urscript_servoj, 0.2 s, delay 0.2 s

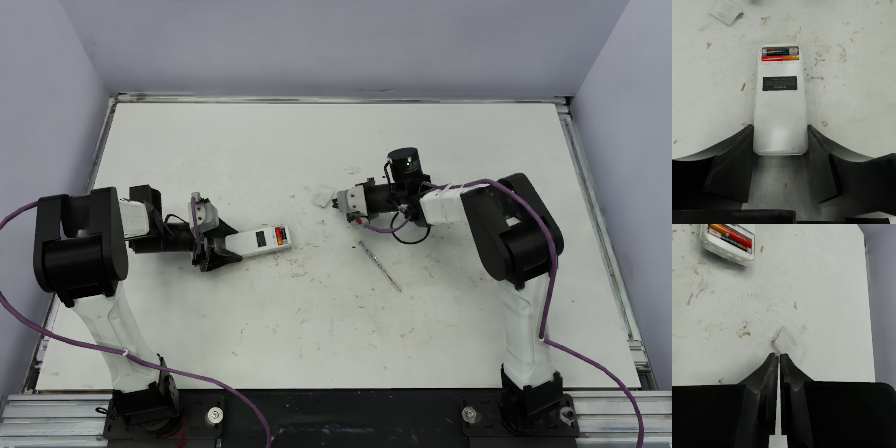R joints 23 125 70 17 -53 -72, 427 6 41, 12 92 -37, 79 14 60, 0. L joints 10 114 53 -23 72 82, 336 218 23, 20 -93 -32, -98 -22 0, 54. Camera -164 12 939, 51 0 -86, -1 -100 0
servoj([0.3976, 2.1869, 1.2178, 0.2991, -0.9225, -1.2608]) # right
rq_move(255) # right
servoj([0.1800, 1.9936, 0.9302, -0.4013, 1.2485, 1.4392]) # left
rq_move(103) # left

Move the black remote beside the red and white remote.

servoj([0.3979, 2.1869, 1.2160, 0.2991, -0.9237, -1.2608]) # right
rq_move(254) # right
servoj([0.1802, 1.9920, 0.8950, -0.3749, 1.2393, 1.4268]) # left
rq_move(219) # left
